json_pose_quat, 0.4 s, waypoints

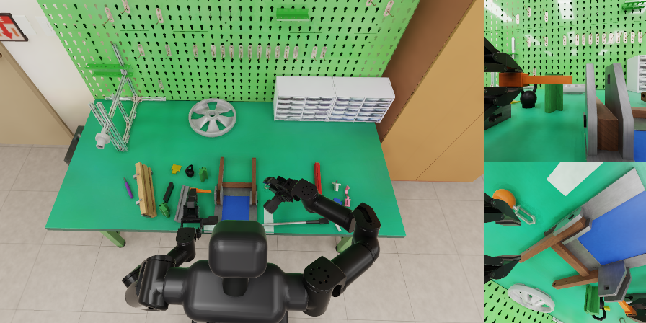R 551 -127 127, 51 43 -75, 39 66 64, 45. L 521 250 75, 100 3 -1, -1 0 -100, 20. Camera -151 -29 1428, 54 2 -84, 4 -100 0
{"right": {"position": [0.551, -0.127, 0.127], "rotation": [0.192, 0.283, 0.891, 0.299], "gripper": 0.045}, "left": {"position": [0.521, 0.250, 0.075], "rotation": [0.507, -0.509, 0.494, -0.490], "gripper": 0.020}}

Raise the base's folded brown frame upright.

{"right": {"position": [0.584, -0.089, 0.102], "rotation": [0.253, 0.127, 0.945, 0.161], "gripper": 0.044}, "left": {"rotation": [0.507, -0.509, 0.493, -0.491], "gripper": 0.008}}
